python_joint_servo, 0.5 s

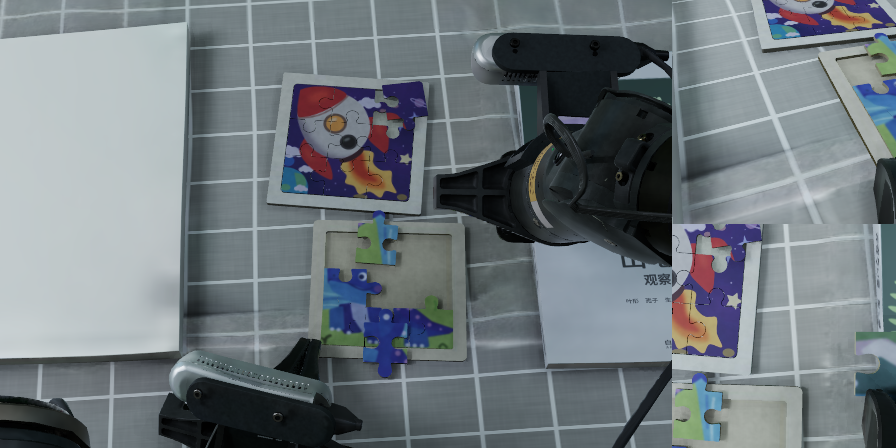R joints 42 101 -53 -25 32 61, 307 -96 57, 40 3 -92, -1 -100 -4, 7. L joints -84 116 -25 -70 -66 4, 210 50 14, 88 -23 -42, -26 -97 -1, 0. Camera -25 19 711, 43 2 -90, 1 -100 -2
right.servo_j([0.735, 1.762, -0.933, -0.429, 0.551, 1.056])
right.gripper.move(0.007)
left.servo_j([-1.474, 2.022, -0.439, -1.224, -1.156, 0.074])
left.gripper.move(0.000)

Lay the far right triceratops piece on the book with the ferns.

right.servo_j([0.432, 1.724, -0.865, -0.275, 0.447, 0.613])
right.gripper.move(0.001)
